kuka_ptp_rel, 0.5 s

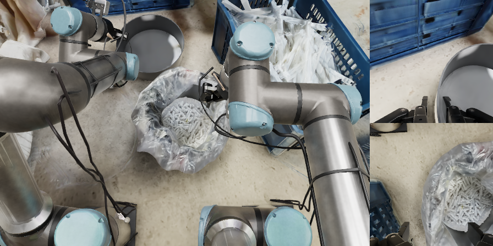R joints 87 -113 126 -104 -87 2, 325 -111 209, 1 5 -100, 9 100 5, 88. L joints 82 -61 114 -172 -102 -171, 661 221 55, 44 -28 -85, -37 -92 11, 26. Camera 14 -4 978, 32 0 -95, -1 -100 -1

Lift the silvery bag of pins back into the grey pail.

L: PTP_REL {A1 -4.44, A2 -13.99, A3 5.28, A4 12.37, A5 4.59, A6 -5.42}
L: GRIP(64.1)
